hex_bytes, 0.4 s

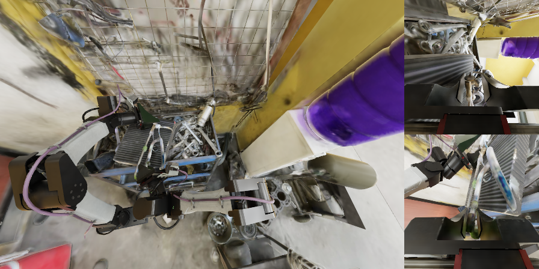R -201 564 101, -41 13 90, 51 86 11, 23. L -188 568 325, 82 39 43, 43 -90 -1, 43. Camera 731, 8 90 42, 100 -8 0

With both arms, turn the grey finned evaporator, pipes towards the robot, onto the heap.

800800800800800800FEE7FF7F980380080080080B
